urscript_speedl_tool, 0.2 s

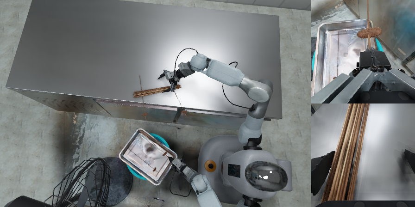R 24 1267 436, -73 64 -24, -32 0 95, 92. L 77 1443 -6, -58 65 49, 67 4 74, 1. Camera 2072, 0 97 24, 100 0 0

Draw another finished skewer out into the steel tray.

speedl(in_tool([0.000, 0.000, 0.000, 0.00, 0.00, 0.00]), a=5) # right
rq_move(0) # right
speedl(in_tool([-0.311, -0.219, 0.288, 0.14, -0.21, -0.29]), a=5) # left
rq_move(255) # left
